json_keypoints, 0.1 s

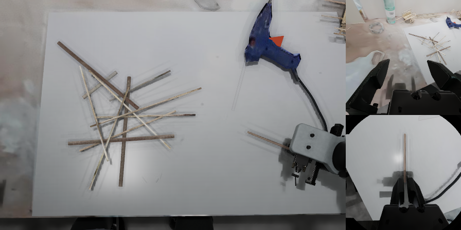R 199 -289 22, 14 40 -91, 94 -33 0, 5. L 151 283 156, 74 -31 -59, -33 -94 8, 82. Camera 155 -8 688, 15 -7 -99, 3 -100 8
{"right": {"points": [181.9, -336.6, 130.5, 187.4, -284.5, 21.8, 210.6, -292.8, 21.8]}, "left": {"points": [61.9, 320.1, 227.5, 134.5, 235.1, 160.5, 167.7, 330.9, 152.1]}}

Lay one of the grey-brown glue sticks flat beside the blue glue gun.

{"right": {"points": [178.0, -340.3, 124.2, 186.5, -289.4, 15.4, 205.2, -296.5, 15.4]}, "left": {"points": [61.8, 320.1, 227.6, 134.5, 235.1, 160.6, 167.7, 330.9, 152.2]}}
